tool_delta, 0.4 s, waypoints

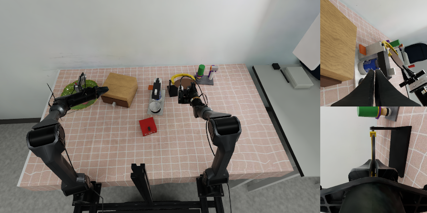R 173 809 667, -10 35 93, 6 94 -34, 6. L -284 736 599, 72 30 63, 50 -85 -17, 0. Camera 950, 0 83 55, 100 0 0

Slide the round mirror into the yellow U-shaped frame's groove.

R499498504501500500494 L500500500500500500500
